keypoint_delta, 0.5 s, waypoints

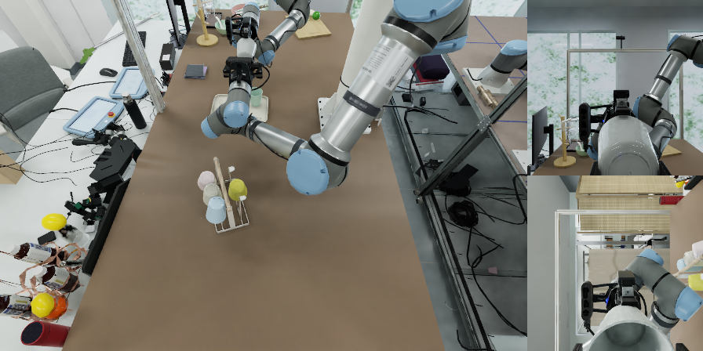R -65 574 991, -4 1 -100, 1 100 1, 86. L -66 579 930, 5 0 100, 100 0 -5, 61. Camera 1013, 0 82 57, 100 -1 0

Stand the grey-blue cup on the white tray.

R501501499499547500498450498 L499500500524500499481500502
